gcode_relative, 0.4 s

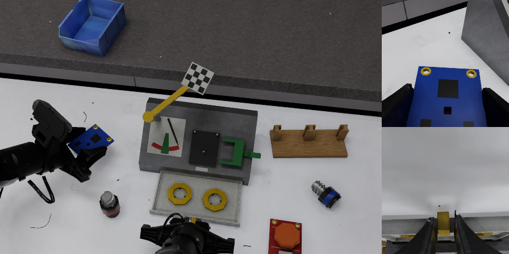R 312 4 23, 66 0 -75, -1 100 -1, 15. L 435 234 60, 72 -48 -50, -56 -83 0, 60. Camera 18 -46 758, 57 10 -81, 18 -98 0

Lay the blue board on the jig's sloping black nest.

T1 G91 G1 X-4.1 Y3.4 Z-1.6 A0.6 B0.3 C0.2 S34.0
T2 G91 G1 X-16.8 Y33.5 Z27.4 A-0.4 B5.3 C11.6 S19.4
